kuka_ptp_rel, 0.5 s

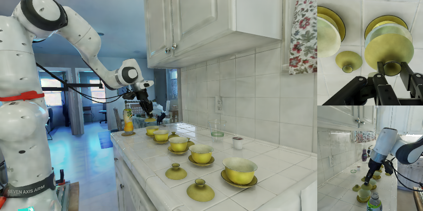R joints 2 -4 23 -131 -10 145 30, 538 230 141, 33 1 -94, -4 100 0, 28. Camera 149 -623 280, 47 88 -9, 88 -47 -5

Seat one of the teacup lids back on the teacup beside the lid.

PTP_REL {A1 0.11, A2 2.14, A3 -0.21, A4 -1.42, A5 -2.31, A6 3.14, A7 1.95}
GRIP(0.0)
